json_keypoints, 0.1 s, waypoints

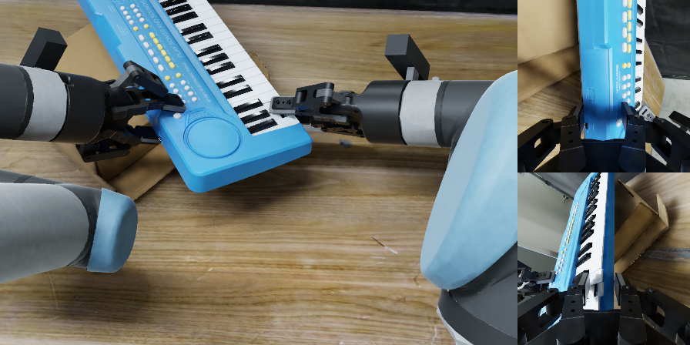R 686 -33 124, 30 88 -36, 32 -45 -83, 30. L 648 123 141, 45 -65 -62, 32 -53 79, 41. Camera 86 -22 794, 60 3 -80, 5 -100 0
{"right": {"points": [649.4, -138.9, 167.4, 678.1, -21.9, 144.8, 693.9, -44.3, 103.4]}, "left": {"points": [594.3, 201.1, 215.4, 657.7, 107.2, 165.4, 638.5, 139.5, 117.5]}}

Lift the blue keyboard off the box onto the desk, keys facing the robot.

{"right": {"points": [622.8, -135.6, 167.3, 663.1, -22.1, 144.5, 676.7, -46.0, 103.4]}, "left": {"points": [600.6, 207.1, 215.3, 648.9, 117.8, 150.2, 643.0, 130.8, 132.1]}}
